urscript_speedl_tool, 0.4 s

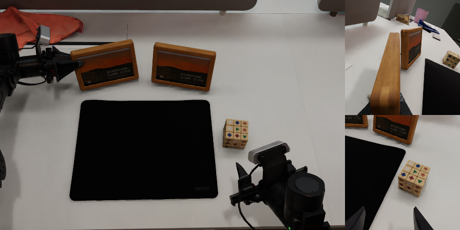R 192 723 297, -32 48 82, 93 0 37, 51. L -233 767 608, 96 9 25, 27 -35 -90, 21. Camera 857, 2 87 50, 100 -3 0

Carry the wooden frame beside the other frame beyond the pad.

speedl(in_tool([0.000, 0.000, 0.000, 0.00, 0.00, 0.00]), a=5) # right
rq_move(109) # right
speedl(in_tool([0.002, 0.001, 0.000, 0.02, -0.01, -0.01]), a=5) # left
rq_move(255) # left
